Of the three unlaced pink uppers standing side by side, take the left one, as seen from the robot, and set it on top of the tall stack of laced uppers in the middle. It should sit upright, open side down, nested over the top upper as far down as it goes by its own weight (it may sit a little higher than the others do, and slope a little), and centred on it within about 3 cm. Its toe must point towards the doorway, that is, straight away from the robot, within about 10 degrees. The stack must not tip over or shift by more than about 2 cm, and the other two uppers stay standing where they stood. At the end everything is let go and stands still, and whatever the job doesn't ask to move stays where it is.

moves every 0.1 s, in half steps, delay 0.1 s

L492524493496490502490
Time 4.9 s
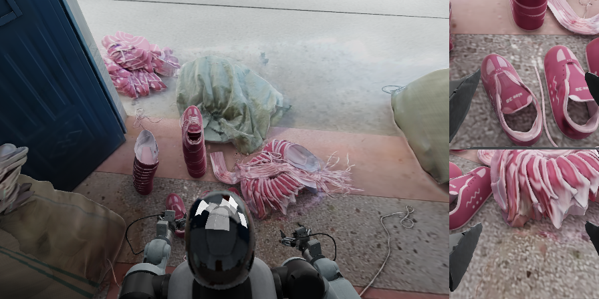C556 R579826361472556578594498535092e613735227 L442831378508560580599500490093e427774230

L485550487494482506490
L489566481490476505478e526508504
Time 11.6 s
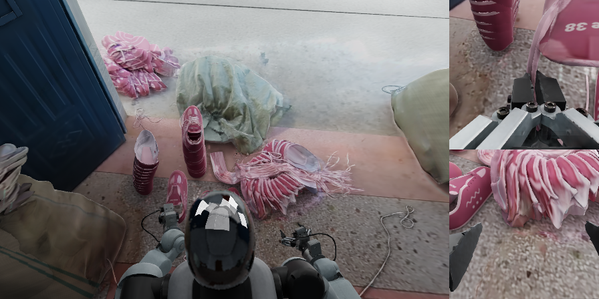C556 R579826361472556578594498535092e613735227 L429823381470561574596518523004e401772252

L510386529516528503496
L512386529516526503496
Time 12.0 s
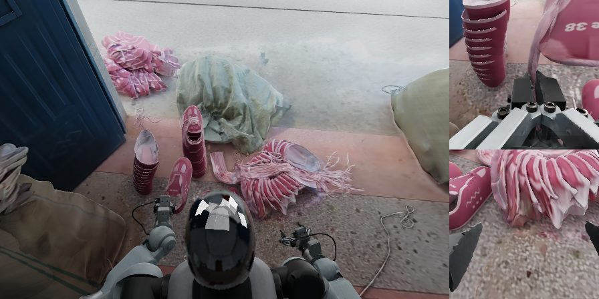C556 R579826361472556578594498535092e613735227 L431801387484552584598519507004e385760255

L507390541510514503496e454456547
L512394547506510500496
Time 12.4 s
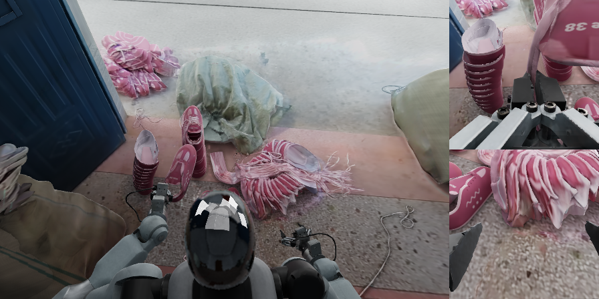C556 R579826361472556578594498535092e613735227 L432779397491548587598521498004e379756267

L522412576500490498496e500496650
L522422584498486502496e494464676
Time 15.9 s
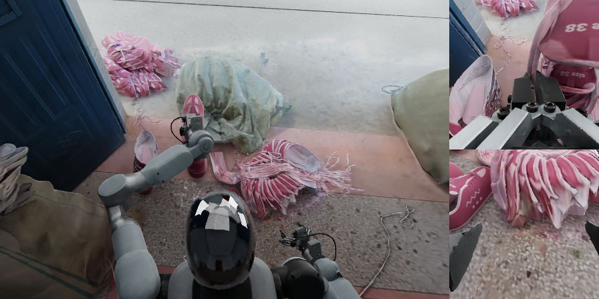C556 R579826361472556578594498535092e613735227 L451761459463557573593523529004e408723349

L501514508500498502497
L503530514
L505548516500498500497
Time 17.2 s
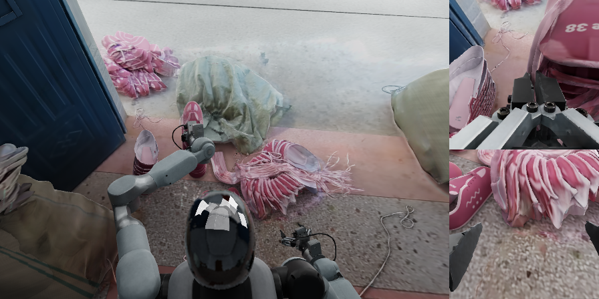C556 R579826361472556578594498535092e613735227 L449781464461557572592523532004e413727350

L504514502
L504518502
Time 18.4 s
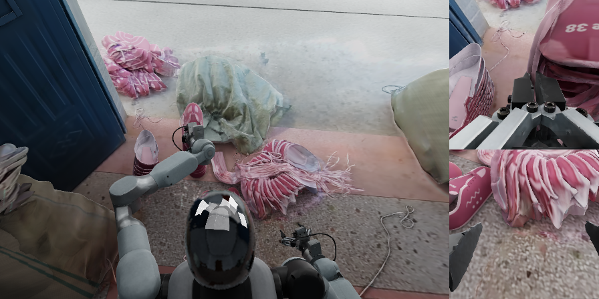C556 R579826361472556578594498535092e613735227 L450784465461557572592523531004e414728350

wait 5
L500498500500500500514
L498498500500500500512
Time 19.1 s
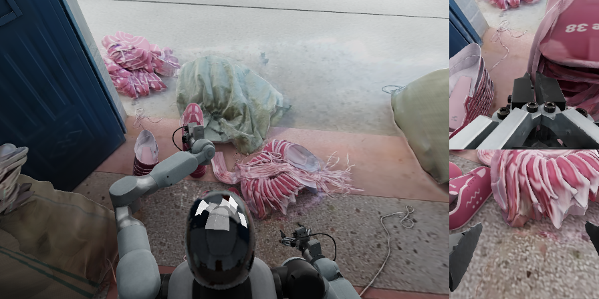C556 R579826361472556578594498535092e613735227 L450784465461557573592523531005e414728350

L503490492500500500514
L505482486500500500508
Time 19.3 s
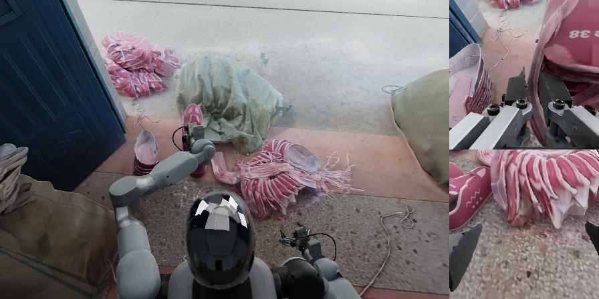C556 R579826361472556578594498535092e613735227 L449783464460557572592524532015e413728350

L523460468500504498515
L530444450500506500513
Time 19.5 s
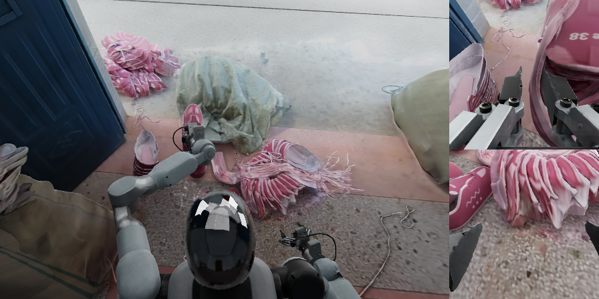C556 R579826361472556578594498535092e613735227 L450780461461557572592524531021e412727349

L539430439500514500527
L541428431500518498522
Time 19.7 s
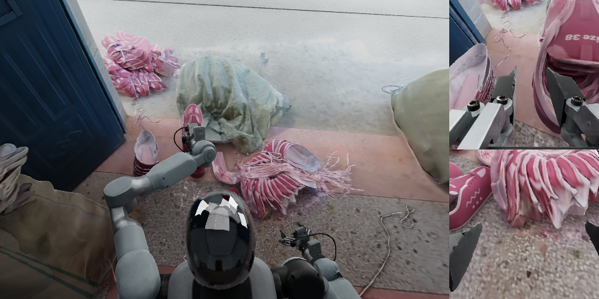C556 R579826361472556578594498535092e613735227 L452775457462557573593524529030e409726349

L531436440500516498530
L530448450500514498520
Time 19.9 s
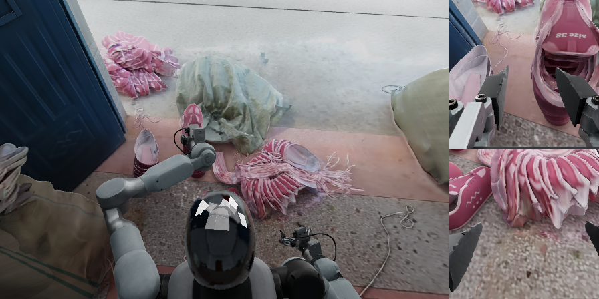C556 R579826361472556578594498535092e613735227 L455769450466557575594524524047e404724347

L516472473500508500513e482472497
L507488490e492478501
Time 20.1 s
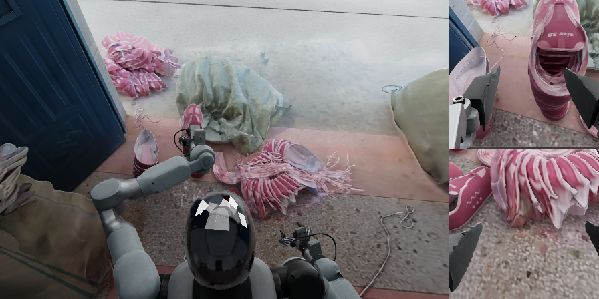C556 R579826361472556578594498535092e613735227 L458764446470557577595523520062e402722346

hold
hold
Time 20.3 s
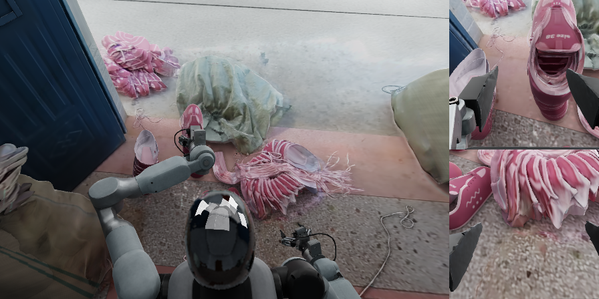C556 R579826361472556578594498535092e613735227 L458763446470557577595524520063e401720346

hold
hold
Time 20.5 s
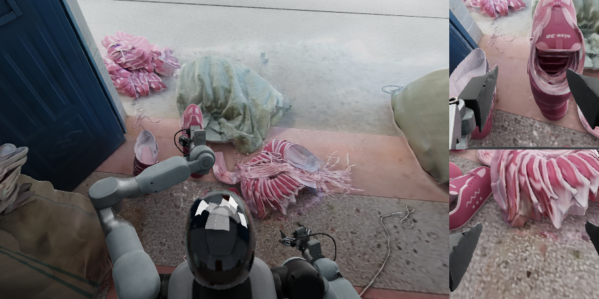C556 R579826361472556578594498535092e613735227 L458763445470557577595524520063e401720346

hold
hold
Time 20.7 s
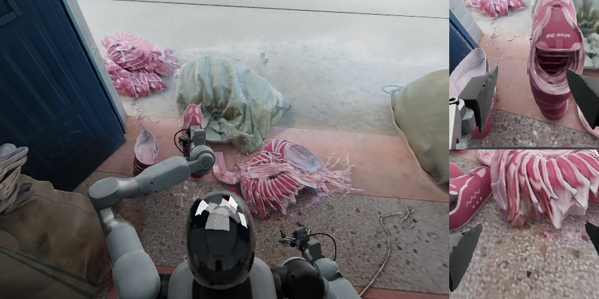C556 R579826361472556578594498535092e613735227 L458763445470557577595524520063e401720346

hold
hold
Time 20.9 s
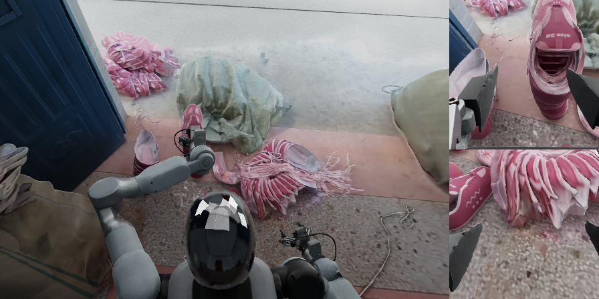C556 R579826361472556578594498535092e613735227 L458763445470557577595524520063e401720346

hold
hold
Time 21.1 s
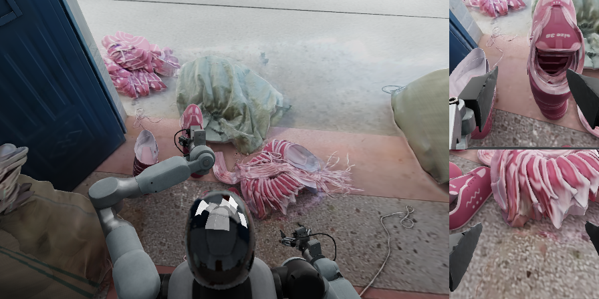C556 R579826361472556578594498535092e613735227 L458764445470557577595524520063e401720346

hold
hold
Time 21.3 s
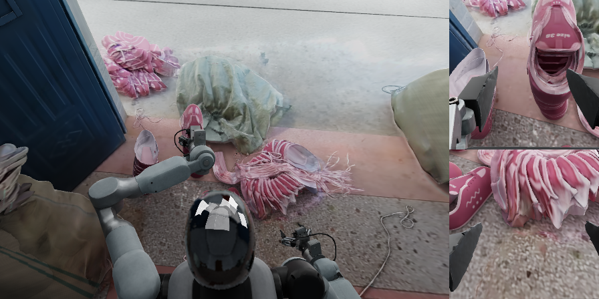C556 R579826361472556578594498535092e613735227 L458764445470557577595524520063e401720346

hold
hold
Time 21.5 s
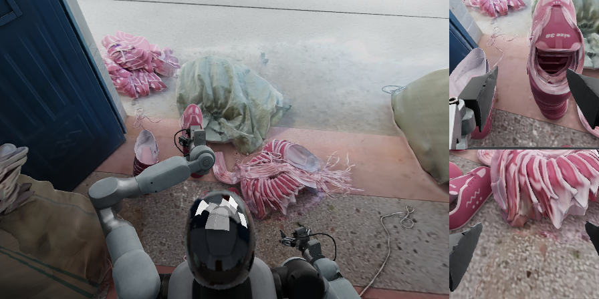C556 R579826361472556578594498535092e613735227 L458764445470557577595524520063e401720346

done
